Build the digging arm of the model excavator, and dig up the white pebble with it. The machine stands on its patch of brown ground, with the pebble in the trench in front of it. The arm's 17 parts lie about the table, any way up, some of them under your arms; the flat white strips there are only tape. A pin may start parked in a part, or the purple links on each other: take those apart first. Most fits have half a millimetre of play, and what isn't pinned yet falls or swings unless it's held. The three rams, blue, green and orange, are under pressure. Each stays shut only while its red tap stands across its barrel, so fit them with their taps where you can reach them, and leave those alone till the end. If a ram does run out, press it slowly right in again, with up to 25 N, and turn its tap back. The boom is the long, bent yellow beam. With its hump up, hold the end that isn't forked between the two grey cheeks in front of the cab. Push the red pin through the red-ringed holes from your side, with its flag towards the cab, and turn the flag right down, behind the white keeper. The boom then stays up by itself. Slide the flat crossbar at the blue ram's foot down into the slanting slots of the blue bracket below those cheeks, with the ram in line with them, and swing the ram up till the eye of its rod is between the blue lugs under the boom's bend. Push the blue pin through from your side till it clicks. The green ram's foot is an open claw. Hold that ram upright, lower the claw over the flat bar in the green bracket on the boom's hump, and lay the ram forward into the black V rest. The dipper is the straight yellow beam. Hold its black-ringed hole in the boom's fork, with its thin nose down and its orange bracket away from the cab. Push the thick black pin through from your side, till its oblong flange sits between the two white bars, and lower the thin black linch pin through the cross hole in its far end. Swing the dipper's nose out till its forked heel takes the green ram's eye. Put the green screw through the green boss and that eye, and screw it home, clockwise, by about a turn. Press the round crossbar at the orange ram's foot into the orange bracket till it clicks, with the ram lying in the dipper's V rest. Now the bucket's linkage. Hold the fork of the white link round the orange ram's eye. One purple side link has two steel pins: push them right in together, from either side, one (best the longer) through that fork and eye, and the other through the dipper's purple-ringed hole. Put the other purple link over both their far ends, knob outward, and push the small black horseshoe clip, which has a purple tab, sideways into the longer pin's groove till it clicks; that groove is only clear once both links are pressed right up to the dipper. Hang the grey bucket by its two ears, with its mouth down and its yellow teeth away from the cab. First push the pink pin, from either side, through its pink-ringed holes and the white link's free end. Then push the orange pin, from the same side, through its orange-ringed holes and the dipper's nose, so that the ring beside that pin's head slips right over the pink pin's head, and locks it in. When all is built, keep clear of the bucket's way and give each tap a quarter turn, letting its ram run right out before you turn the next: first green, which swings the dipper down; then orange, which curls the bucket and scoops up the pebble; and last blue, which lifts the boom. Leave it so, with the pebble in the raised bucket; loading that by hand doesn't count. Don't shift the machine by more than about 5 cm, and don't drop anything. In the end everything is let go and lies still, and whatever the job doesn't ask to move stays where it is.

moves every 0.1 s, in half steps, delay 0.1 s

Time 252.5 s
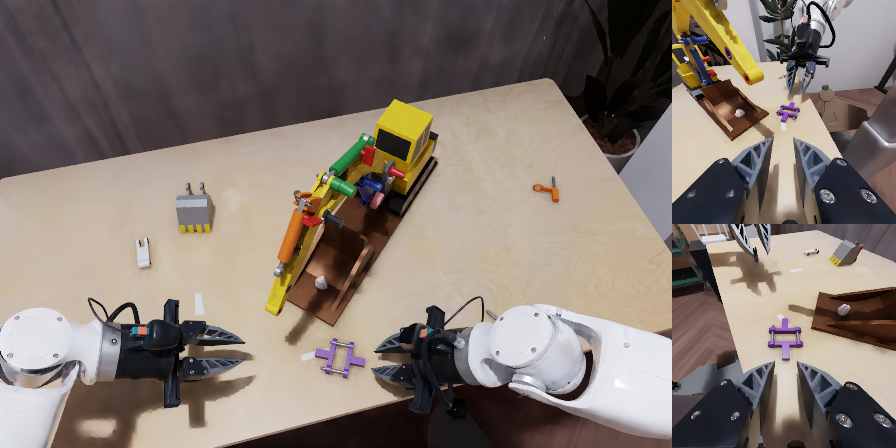C558 R513696308431571515522500598027e623626261 L463685307587548513513503401023e413634222

L511508498497510503500
L509506498
L513506499498504501500
L516508500e494490515
L516508500498504500500e492486515
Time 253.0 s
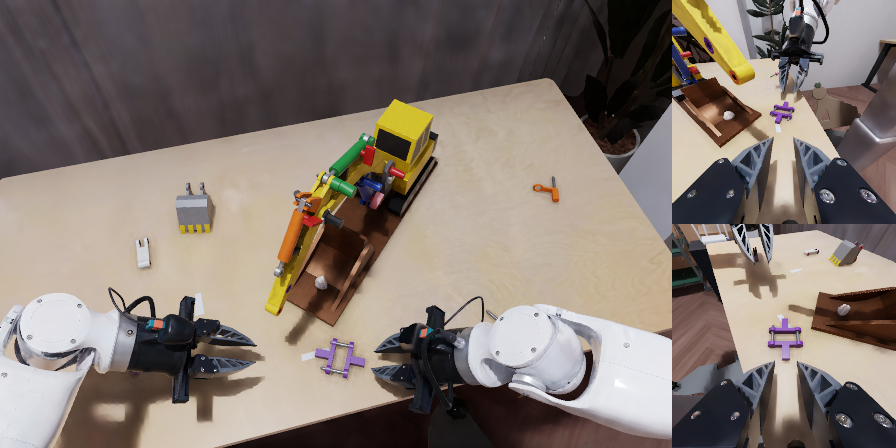C558 R513696308431571515522500598027e623626261 L467686308587549506507501400023e412632228

L511510496498506501500
L508506500
L506502499
L504502499
L504502499
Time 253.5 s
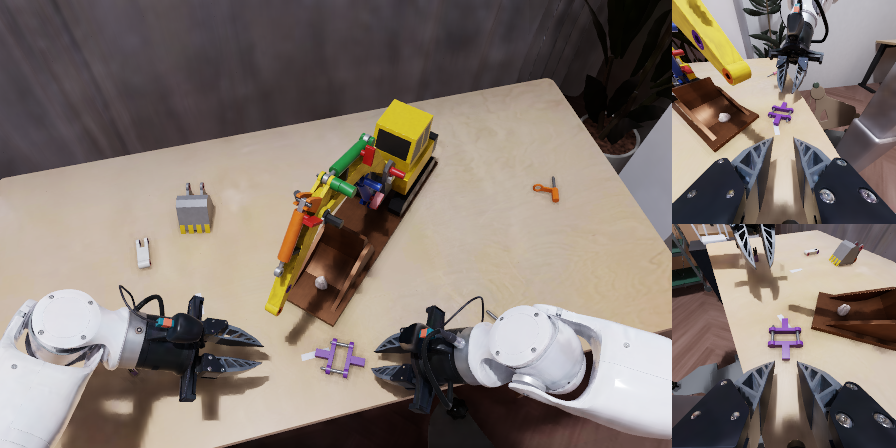C558 R513696308431571515522500598027e622627261 L469688307586550504504500400023e412631230

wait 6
R487510503
R476522507
R471528508498498500500
R471530508
R476524507
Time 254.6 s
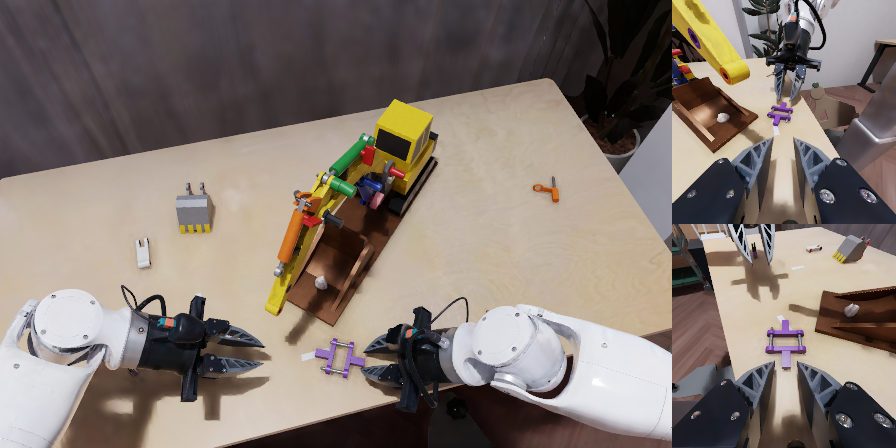C558 R507701309431571515522500598027e618631262 L469688307586550504504500400023e412631230

R483520502
R492510500
hold
R500500500500500500473
R500500500500500500473
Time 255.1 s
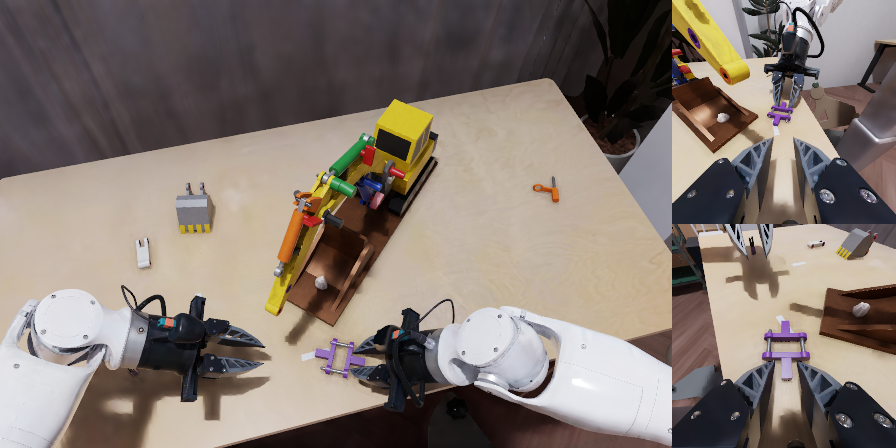C558 R505703310431571514521501598020e615635263 L469688307586550504504500400023e412631230

R500500500500500500487
R500500500500500500490
R500500500500500500490
R500500500500500498490
R500484500
R500470500
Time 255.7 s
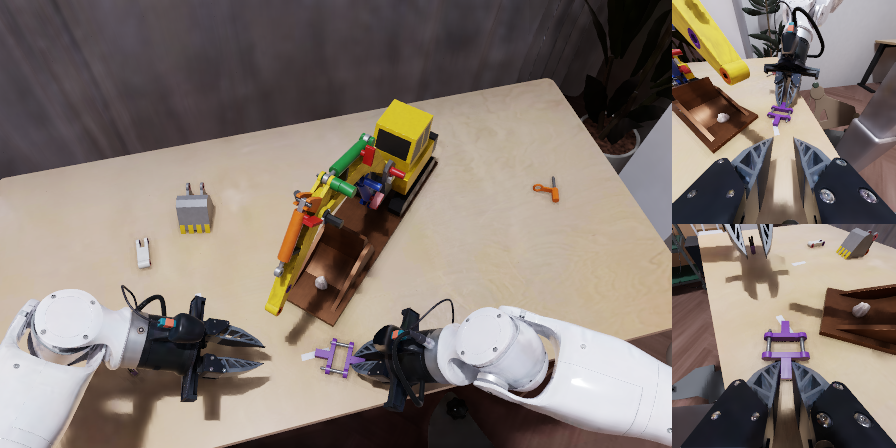C558 R505703309432572514521501598012e615634264 L469688307586550504504500400023e412631230

R487466501501494502490
R475472500501486502490
R466478498500482500490
R463484500500482500490
R475490500502488500490
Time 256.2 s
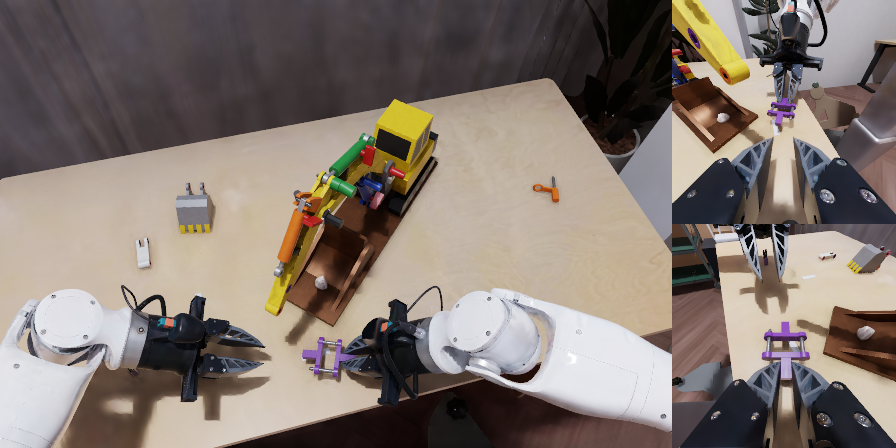C558 R500697309431572507511501599012e613634268 L469688307586550504504500400023e412631230

R481494502502492500490
R480494497500490500490
R480492499500490500490
R484494500500492500490
R486494499500492500490
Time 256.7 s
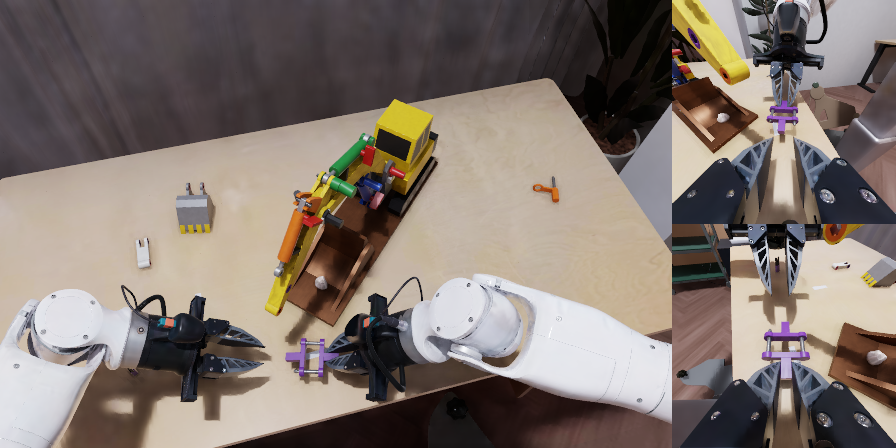C558 R494695308430571501502500600012e609635272 L469688307586550504504500400023e412631230

R488494499500492500490
R487494501500494500490
R485496501500494500490
R490498498
hold
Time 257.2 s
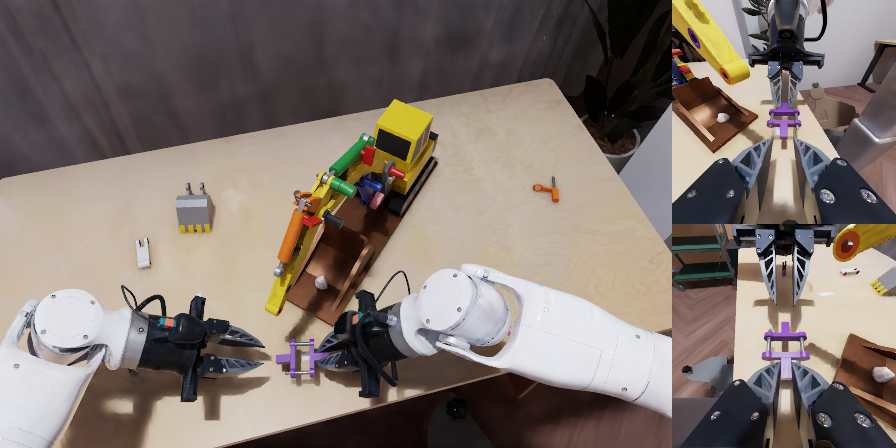C558 R491693308430571497496500600012e606636275 L469688307586550504504500400023e412631230

hold
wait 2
L504504501501500496500
L510508502502500492500
L512510501500498490500
L512512501499498487500
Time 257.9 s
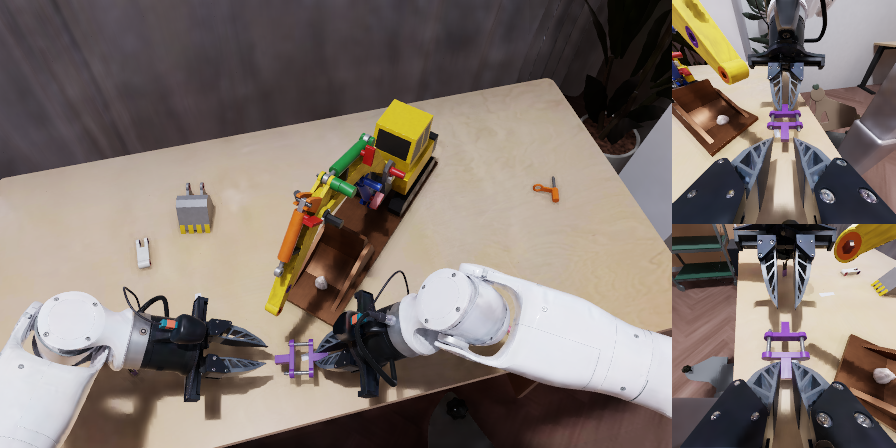C558 R491694308430571497496500600012e606636276 L470689308588547504504501400023e413632231

L510512500499500487500e503500515
L512512503501500488500e502496517
L510512502
L514510503
L514506503
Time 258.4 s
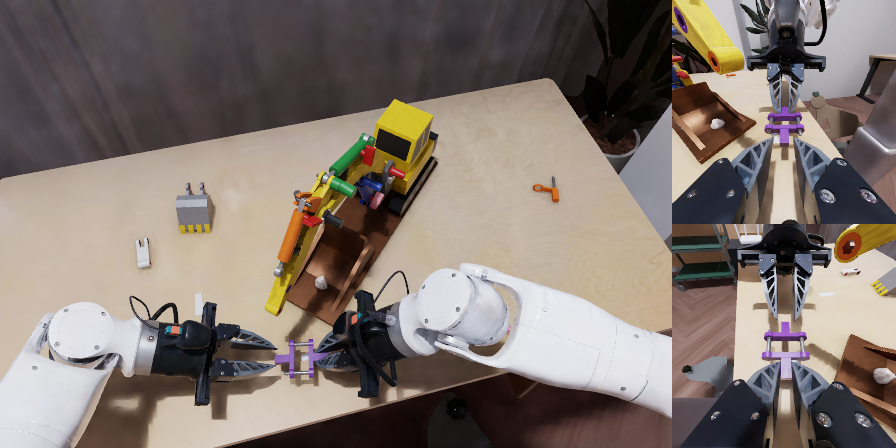C558 R491694308430571497496500600012e606636276 L474691308592539504504501400023e415633234

L512506501
L513506499
L515506499e495490505
L512504501e492488506
hold
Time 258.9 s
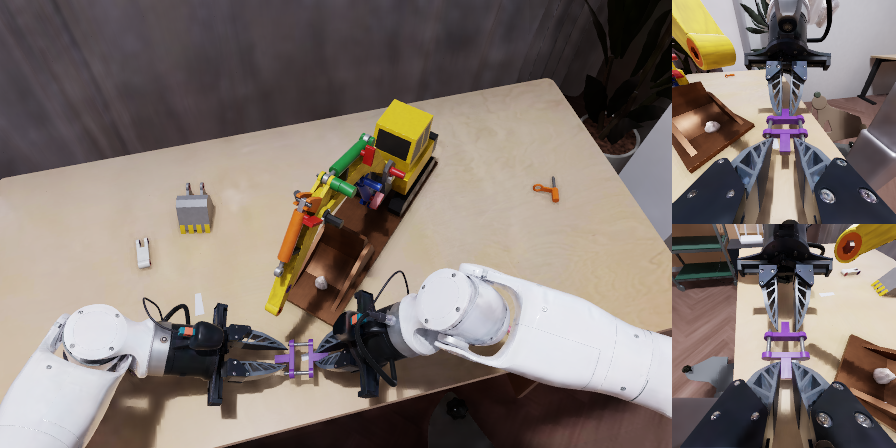C558 R491694308430571497496500600012e606636276 L477693308592539504504501400023e415633234

hold
L498498501500498500477
L498498501500498500477
L500500500500500500489
L500500500500500500489
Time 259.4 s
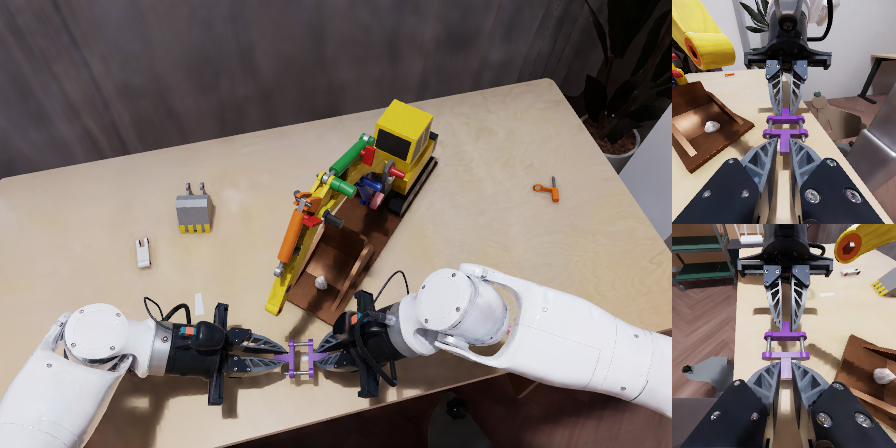C558 R491694308430571497496500600012e606636276 L477693308592539504504501400011e414632235

L500500500500500500490
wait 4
R502500500 L498500500499500506490
L498500500499500512490
R502500500 L496498499501500515490
R504498501 L496498499499500514490
R508498502 L492498500500502508490
R510498502 L490498500501502504490
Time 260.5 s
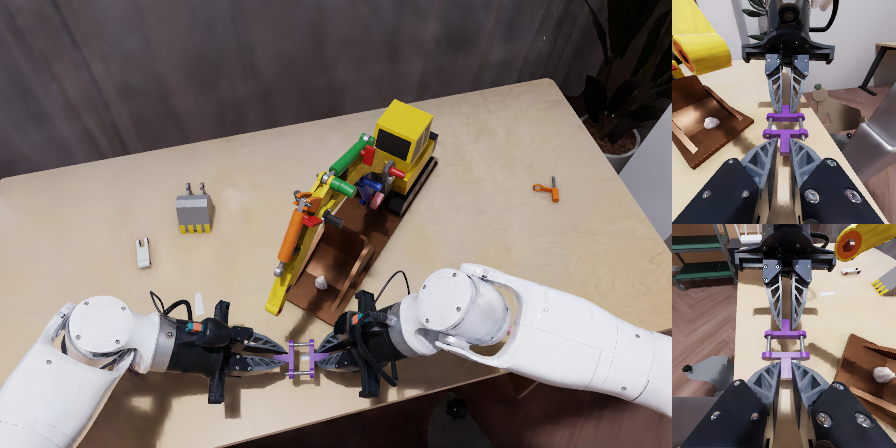C558 R491694308430572497496500600012e606635275 L477693308588548504504500400011e412630234

R510500500 L488502499
R510500500 L488502499
R512500501 L486502499
R512500501 L484502500e491486502
R515500499 L484500500e491486504
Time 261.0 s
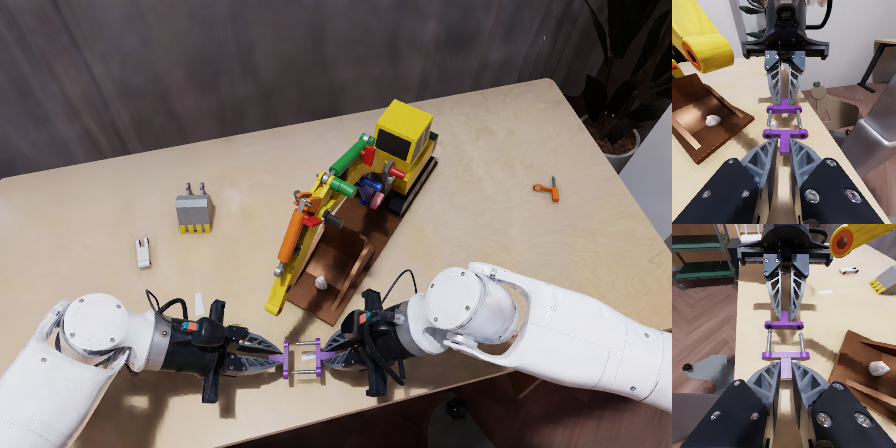C558 R494693308430572497496500600012e608634275 L475693308587549503503501400011e412629234

R515500499 L482502500
R512500501 L485502501
R506498499 L492500500
hold
hold
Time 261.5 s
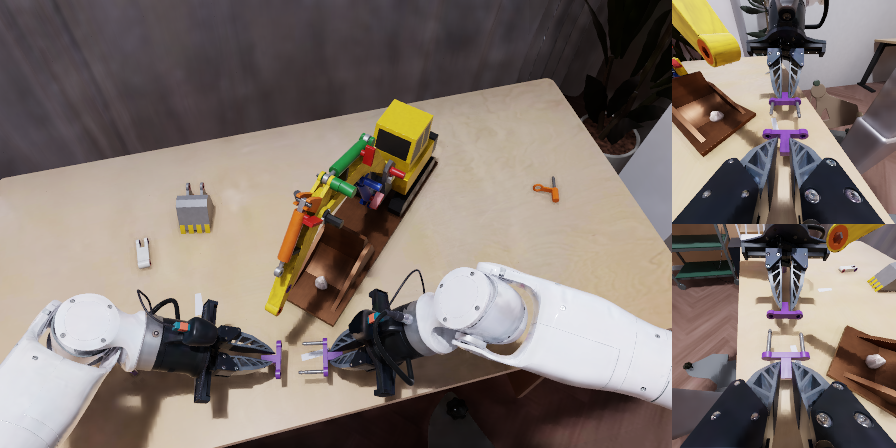C558 R496693308430572497496500600012e610633274 L472693308587549503503501400011e411628235

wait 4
R507488504493502504490 L485498519500492500490
R515476508484504507490 L472498539500486500490
R526464521478508505490 L463494553500482500490
R529454523474510506490 L466488558502478500490
R528450527471512508490 L466486558502476500490
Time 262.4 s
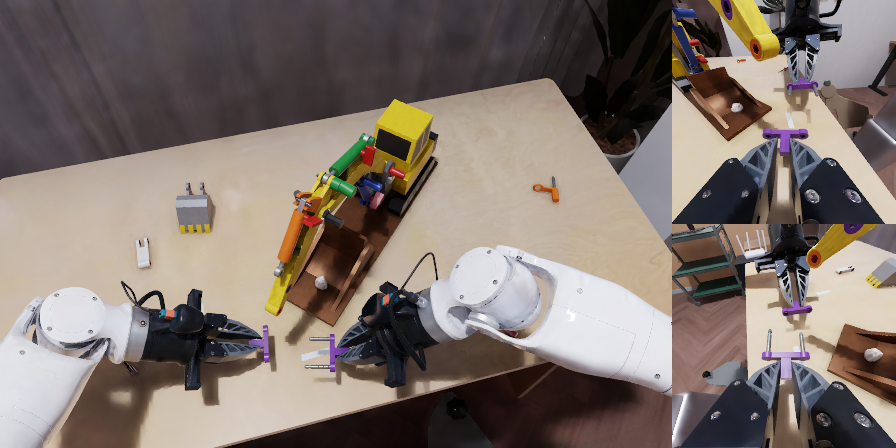C558 R499687309426567489499515599012e612631274 L466692315586550512513500401011e411627236

R526452522469514509490 L462484555502476500490
R522454520467514509490 L460484556502472499490
R519458517467514509490 L460484554502472499490
R513464515467512511490 L461490552500472498490
R512466511467512511490 L460490554500470498490
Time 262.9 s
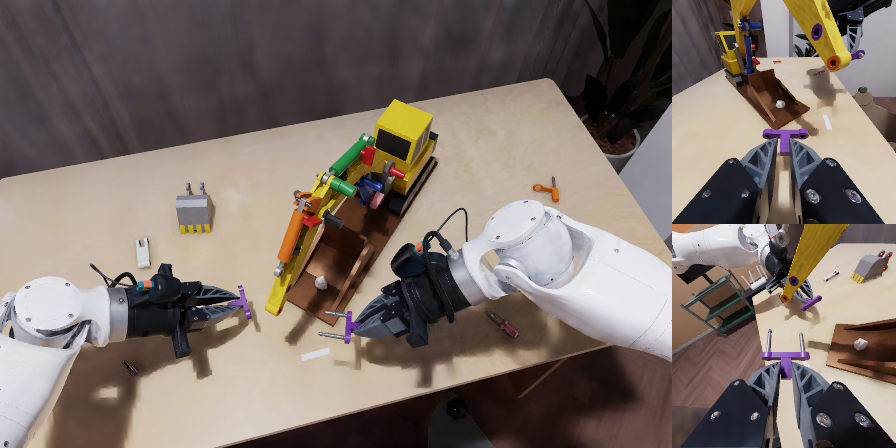C558 R505673313418553478507548588012e615628274 L456687331580548534539501408011e411627236

R506470510467512509490 L461496552503468497490
R503470507467512511490 L461502552503468495490
R499474504465512510490 L462518549501470494490
R498478501465512510490 L468526548503472495490
R494478501467512511490 L477542538503478497490
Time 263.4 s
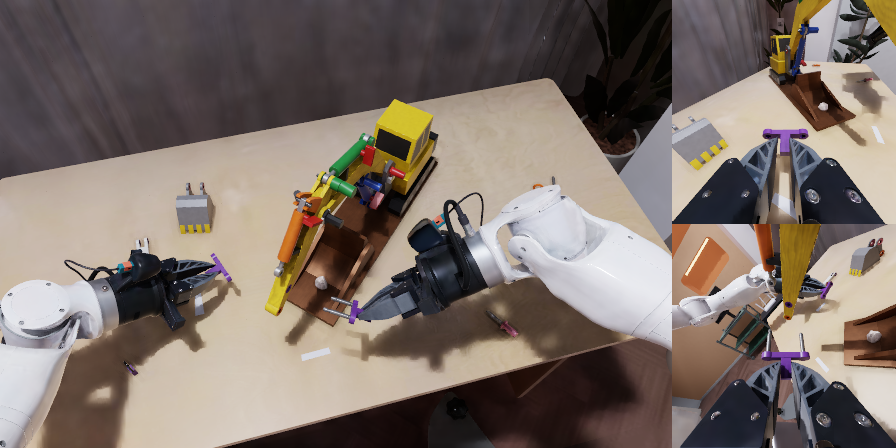C558 R505666314412538473509572569012e614629273 L447688344571545555561501421011e412629236

R492480500465510508490e501494506 L481552528501482496490
R488482499465510508490e502490511 L490554514499490498490
R490488500466510506490 L497552503
R486490497465510508490 L502530500
R481490495465510508490 L502512500
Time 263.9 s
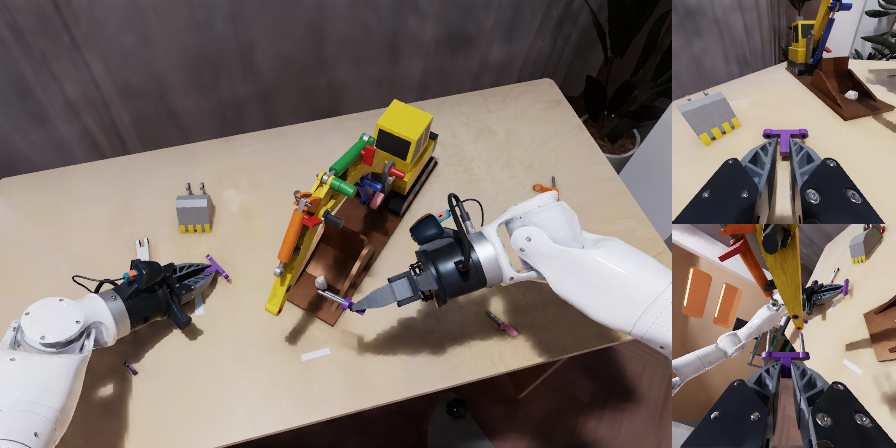C558 R502660313406520472507591541012e613630274 L443700348565543562569501427011e418633241

R479490495464510506490e498496508
R477490494464508506490e501488515
R479500495471504501490
R481502495475504500490
R486500497485502501490
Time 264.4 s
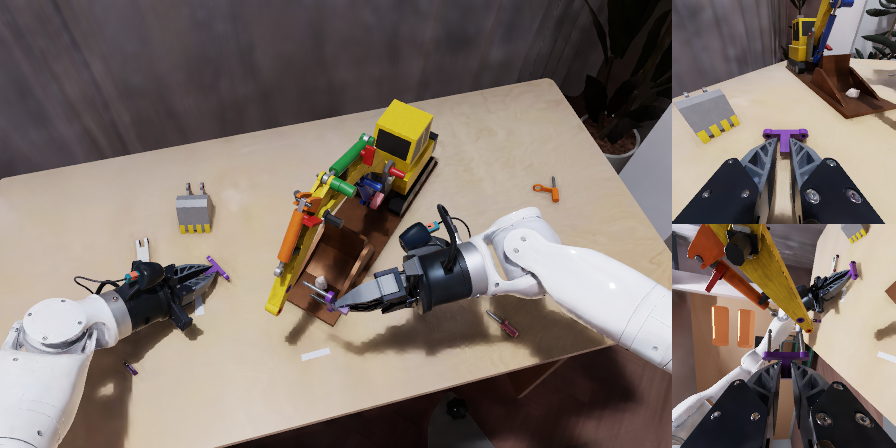C558 R497657312403507476504599511012e612631275 L443700349565543562569500427011e418634241

R490502500494500501490e499484520
R487502503e498478526
R488504507499500498490
R488502507496500499490
R486502505
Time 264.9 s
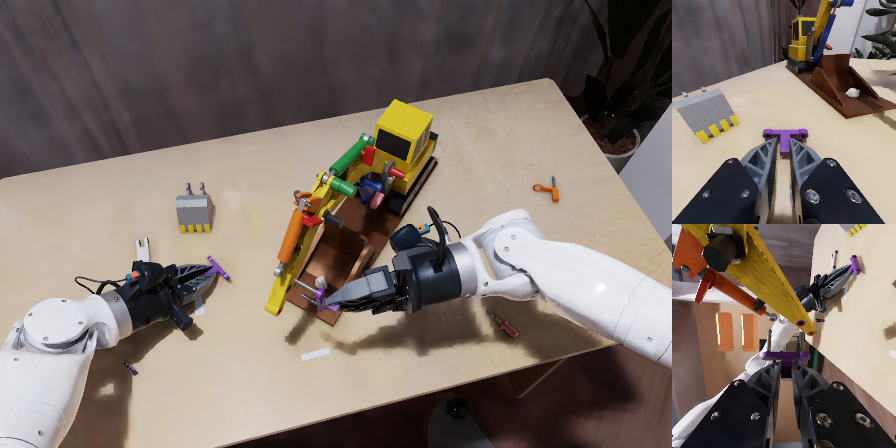C558 R494657313403505476504600504012e611629278 L444700348565543562569500427011e418634241

R491502502e496490516
Re501486515
hold
hold
hold
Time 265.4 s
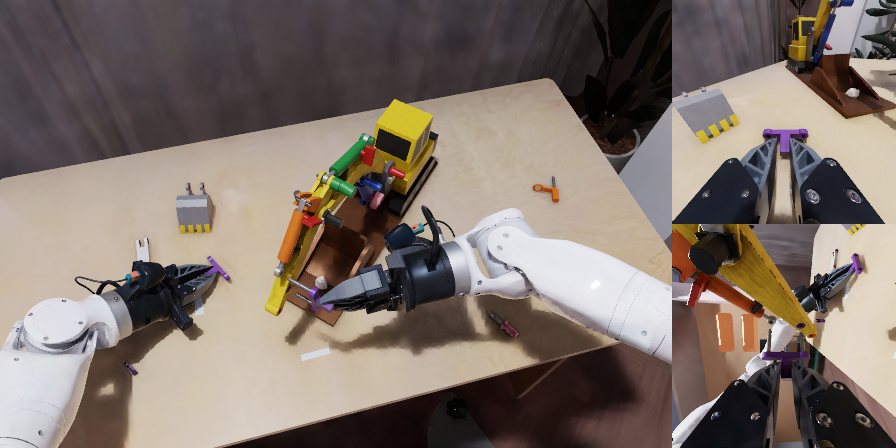C558 R492657313403505476504600504012e610628280 L444700348565543562569500427011e418634241

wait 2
L500502500
L500504500
L500506500
L500504500
L500504500
